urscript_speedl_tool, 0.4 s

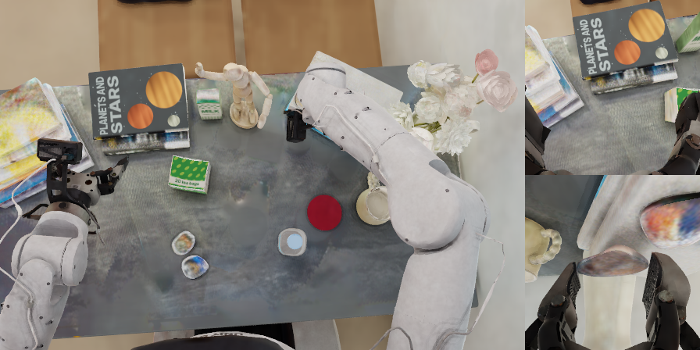R 207 1069 268, 35 94 -2, 4 0 100, 63. L -328 949 182, 5 56 83, 100 3 -8, 120. Camera 1183, 1 99 15, 100 -1 0

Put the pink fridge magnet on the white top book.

speedl(in_tool([-0.026, 0.027, 0.035, 0.16, 0.01, 0.39]), a=5) # right
rq_move(133) # right
speedl(in_tool([0.000, 0.000, 0.000, 0.00, 0.00, 0.00]), a=5) # left
rq_move(0) # left
